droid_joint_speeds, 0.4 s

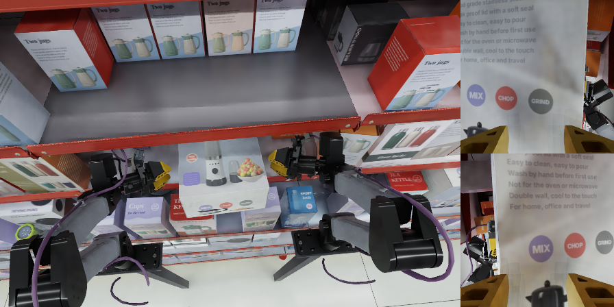R joints 0 64 18 6 -61 55, 233 -163 115, 36 88 -31, -14 -28 -95, 34. L joints 3 61 16 3 64 -53, 223 173 115, 37 -88 -30, 15 -26 95, 33. Camera -155 -6 840, 51 -3 -86, -8 -100 -2

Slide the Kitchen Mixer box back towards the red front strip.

[0.40, -0.90, 0.12, -1.10, 0.47, 0.20, 0.89, -0.37, -0.86, 0.16, -1.17, -0.46, -0.15, 0.88]
